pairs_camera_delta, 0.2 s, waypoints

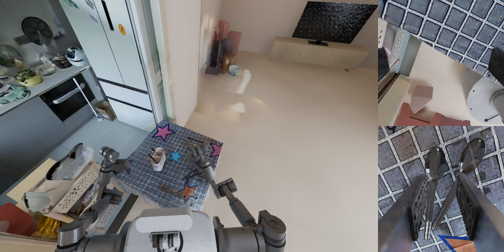R 60 349 1251, 8 55 83, 73 54 -42, 26. L -518 365 1151, 1 67 74, 100 -4 2, 94. Camera 1257, -1 -67 -74

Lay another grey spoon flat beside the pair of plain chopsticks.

R: position x=-5 y=+30 z=-11 rotation rx=-1.7 ry=+18.8 rz=+17.0 grip=+1
